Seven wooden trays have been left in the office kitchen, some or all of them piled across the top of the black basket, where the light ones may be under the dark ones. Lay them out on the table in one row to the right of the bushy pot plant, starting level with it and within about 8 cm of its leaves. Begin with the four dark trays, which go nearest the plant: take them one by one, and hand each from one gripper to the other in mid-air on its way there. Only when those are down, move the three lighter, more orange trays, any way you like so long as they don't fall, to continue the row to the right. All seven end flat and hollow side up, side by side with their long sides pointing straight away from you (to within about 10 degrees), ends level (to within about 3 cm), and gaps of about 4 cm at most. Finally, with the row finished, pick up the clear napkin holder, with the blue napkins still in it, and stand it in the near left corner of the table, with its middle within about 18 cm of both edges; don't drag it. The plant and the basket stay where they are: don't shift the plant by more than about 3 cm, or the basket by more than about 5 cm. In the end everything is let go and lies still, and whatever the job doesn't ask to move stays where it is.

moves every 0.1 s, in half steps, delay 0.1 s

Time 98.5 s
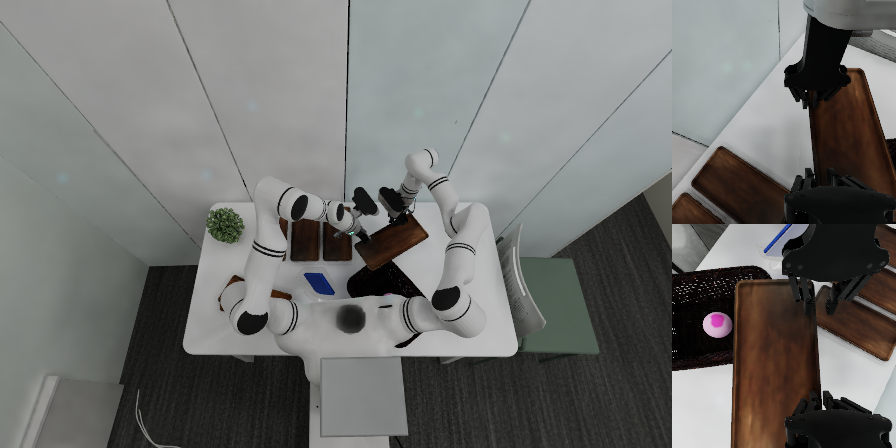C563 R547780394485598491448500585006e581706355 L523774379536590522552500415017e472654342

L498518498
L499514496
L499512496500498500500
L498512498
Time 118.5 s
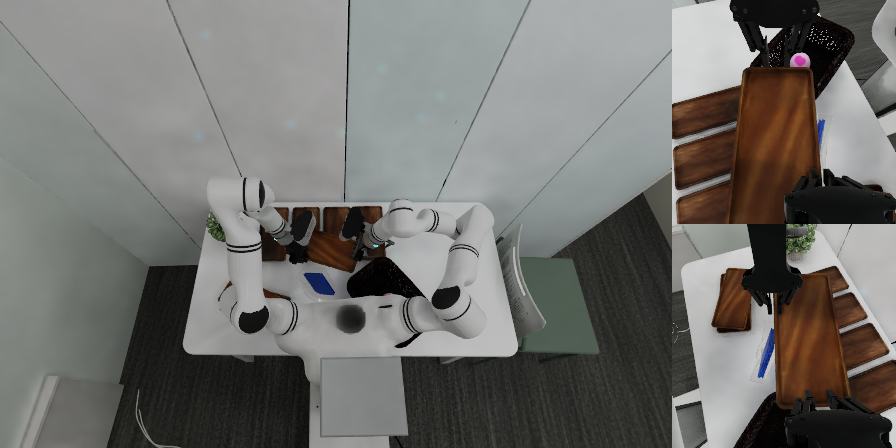C563 R510764359467594511532500595018e584707353 L473773357532594490470500405006e451647342

L538498516
L543498519
L547496520
L534498513
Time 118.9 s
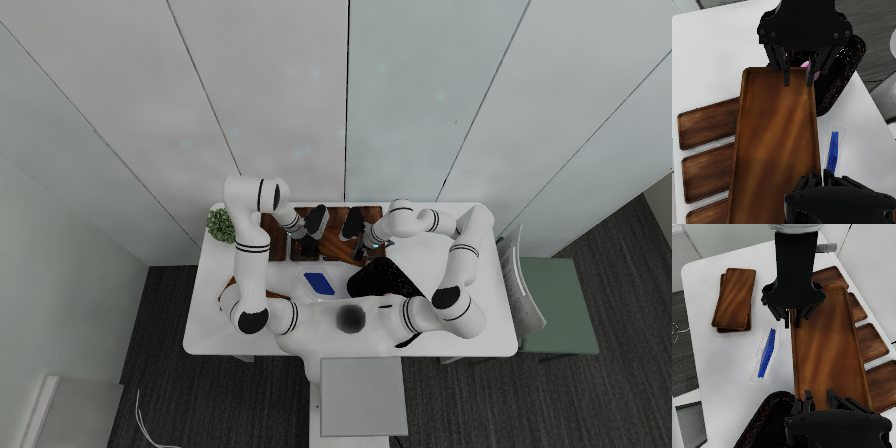C563 R510764359467594511532500595018e584707353 L481772362532594490469500405006e458649342

L527498509
L523498509
L521498508
L517498505500502498495
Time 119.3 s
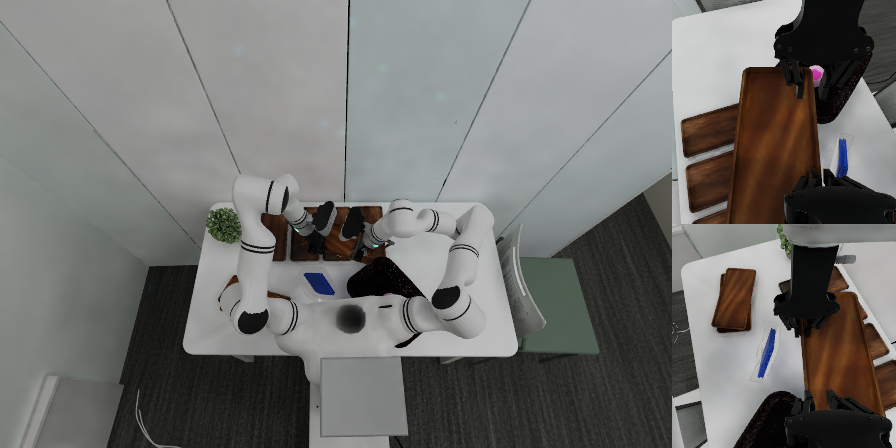C563 R510764359467594511532500595018e584707353 L486772364532594490469500405006e462650343

L516498503
L513496505
L513496505
L513498505
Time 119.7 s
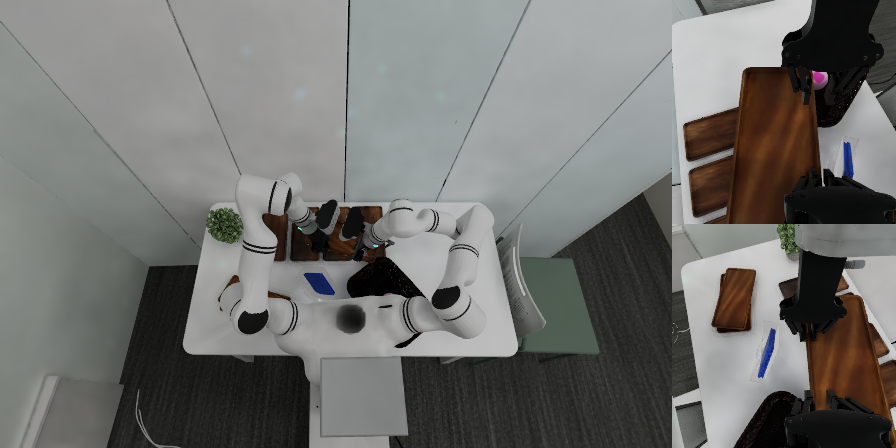C563 R510764359467594511532500595018e584707353 L489772366532594490469500405006e464651343

L514498503
L508498502
L506498499
L504498499
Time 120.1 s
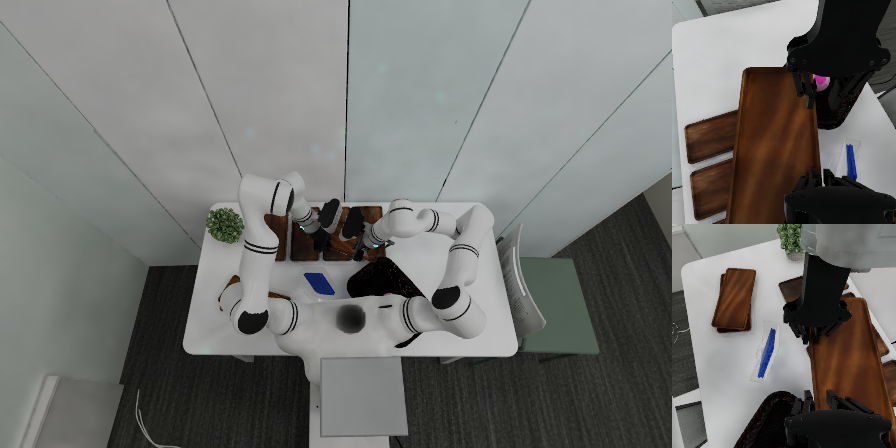C563 R510764359467594511532500595018e584707353 L490772366532594490468500405006e465651343

L504498499
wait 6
R499512504
R499522506
R499516504498500498500
